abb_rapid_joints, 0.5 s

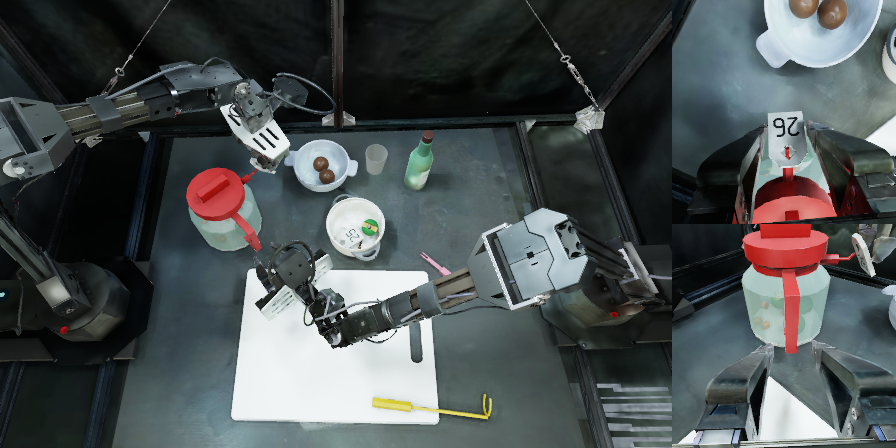R joints 9 45 -3 78 -59 -49, 78 141 75, 74 64 -21, 66 -75 0, 34. L joints 38 11 7 0 66 -4, 259 147 119, 5 -7 -100, -75 -66 1, 35. Camera -223 11 811, 44 0 -90, -3 -100 -1
T_ROB_R: MoveAbsJ [9.0,44.6,-3.3,78.4,-59.4,-49.1], vmax, fine, tool0;
T_ROB_R: g_MoveTo 33.9;
T_ROB_L: MoveAbsJ [38.4,11.0,7.4,0.2,65.9,-4.1], vmax, fine, tool0;
T_ROB_L: g_MoveTo 35.0;

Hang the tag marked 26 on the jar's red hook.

T_ROB_R: g_MoveTo 33.8;
T_ROB_L: MoveAbsJ [38.6,19.1,-0.2,-0.4,78.2,-3.8], vmax, fine, tool0;
T_ROB_L: g_MoveTo 0.0;
